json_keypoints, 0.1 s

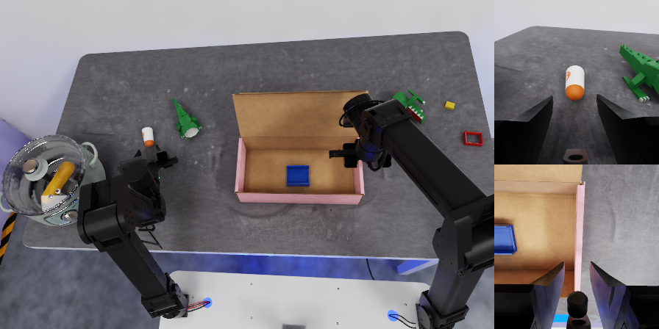R 343 -165 113, 6 -1 -100, -1 -100 1, 30. L 431 441 36, 90 29 -32, 30 -95 0, 53. Camera -13 2 944, 40 14 -91, 4 -99 -13
{"right": {"points": [336.7, -164.1, 232.5, 343.6, -140.0, 112.5, 343.3, -190.4, 113.0]}, "left": {"points": [322.8, 406.7, 73.6, 442.3, 406.4, 35.5, 420.2, 476.1, 35.7]}}

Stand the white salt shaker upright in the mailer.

{"right": {"points": [336.5, -164.0, 232.4, 343.3, -140.0, 112.3, 343.1, -190.3, 112.8]}, "left": {"points": [337.1, 414.5, 68.0, 456.7, 410.5, 29.8, 436.2, 481.6, 30.0]}}
